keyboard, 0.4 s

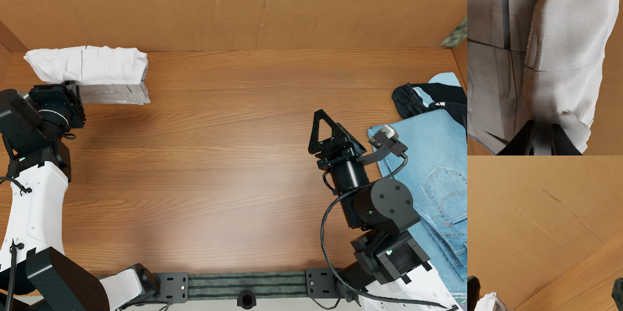R 183 474 245, -20 0 98, 61 78 13, 88. L -366 534 372, -3 32 95, -4 -95 32, 9. Camera 801, 0 94 35, 100 0 0

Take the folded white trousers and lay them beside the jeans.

R> a25 r14 w15 k1 q1 j7 L> d55 r20 s1 x9
